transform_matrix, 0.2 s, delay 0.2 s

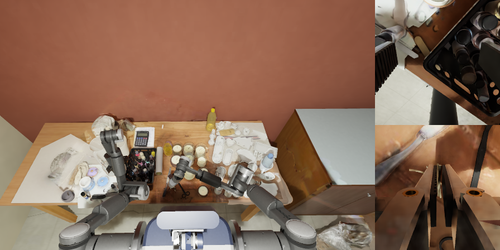R 399 91 40, 20 16 -97, 65 -76 1, 5. L 450 410 172, -7 0 -100, 65 -76 -5, 74. Camera -68 1 1277, 62 -1 -79, -2 -100 0
right matrix: 0.736 0.648 0.196 0.399 0.628 -0.762 0.159 0.091 0.252 0.006 -0.968 0.040; gripper: 0.005
left matrix: 0.757 0.649 -0.074 0.450 0.650 -0.760 -0.003 0.410 -0.058 -0.046 -0.997 0.172; gripper: 0.074

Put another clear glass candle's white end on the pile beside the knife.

right matrix: 0.752 0.609 0.254 0.449 0.582 -0.793 0.177 0.058 0.309 0.014 -0.951 0.107; gripper: 0.026
left matrix: 0.757 0.650 -0.072 0.452 0.652 -0.759 -0.001 0.411 -0.056 -0.046 -0.997 0.173
